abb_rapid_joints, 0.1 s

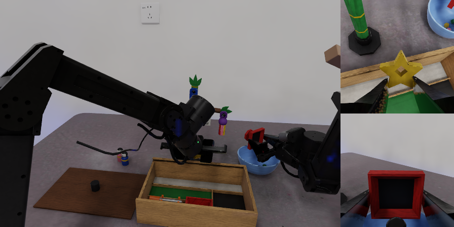R joints -1 127 57 73 -42 0, 519 -200 111, 76 65 0, 65 -76 1, 62. L joints -47 105 75 -19 -17 -29, 370 -13 117, 62 -25 -74, -24 -96 13, 28. Camera -195 -17 478, 92 14 -38, 15 -99 0
T_ROB_R: MoveAbsJ [-1.2,127.2,56.9,72.6,-42.2,0.3], vmax, fine, tool0;
T_ROB_R: g_MoveTo 61.7;
T_ROB_L: MoveAbsJ [-46.8,104.8,74.8,-18.8,-16.8,-28.8], vmax, fine, tool0;
T_ROB_L: g_MoveTo 28.3;

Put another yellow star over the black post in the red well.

T_ROB_R: g_MoveTo 51.7;
T_ROB_L: MoveAbsJ [-48.1,112.3,88.7,-43.5,-8.7,-38.5], vmax, fine, tool0;
T_ROB_L: g_MoveTo 17.4;
